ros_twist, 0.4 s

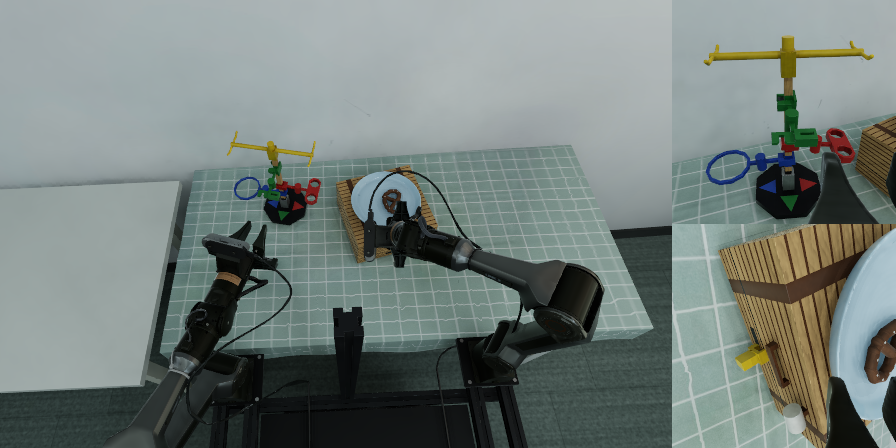R 275 -95 173, 56 6 -82, 83 -9 56, 22. L 257 211 259, 94 -31 -14, -32 -95 -5, 29. Camera -155 49 981, 50 -1 -87, -7 -100 -2

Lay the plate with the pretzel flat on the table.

right_twist: {linear: {x: 0.008, y: -0.002, z: -0.004}, angular: {x: -0.12, y: 0.01, z: 0.03}}
right_gripper: {position: 0.022}
left_twist: {linear: {x: 0.000, y: 0.000, z: 0.000}, angular: {x: 0.00, y: 0.00, z: 0.00}}
left_gripper: {position: 0.030}
